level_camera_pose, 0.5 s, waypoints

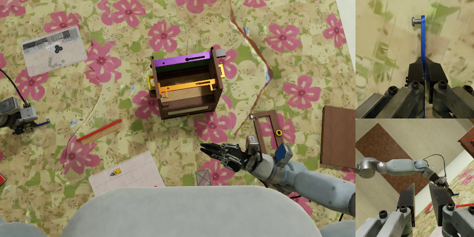R 75 949 164, -93 -26 25, 3 64 77, 20. L -518 1190 286, 19 98 8, 35 1 -94, 4. Camera 1200, 0 97 26, 100 0 0
R519737291407474525503564577020 L371797322519598508535501406004

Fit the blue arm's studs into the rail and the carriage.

R513735292407474525503564577019 L374784321524597506535498406000
